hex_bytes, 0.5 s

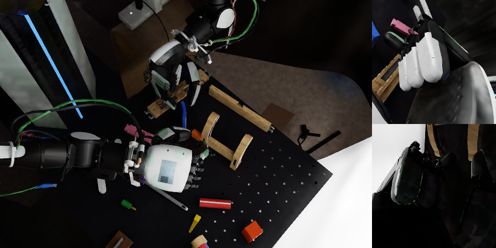R 17 797 316, 59 18 79, -80 5 60, 23, tips 38 96 69, 39 48 74, 24 75 5, 40 72 -8, 55 70 -20. L -11 849 431, 22 65 -73, -96 -1 -29, 24, tips 17 -98 81, 18 -47 82, 14 -73 18, 31 -73 7, 48 -74 -3. Camera 913, 0 91 41, 100 0 0

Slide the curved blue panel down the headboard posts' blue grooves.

8A17DB8BD7E67F684BAF38008008008008008008008008008008008008008008007FD7FD7FE7FB80A7FFC47800800800800800800800800800800800800800800800
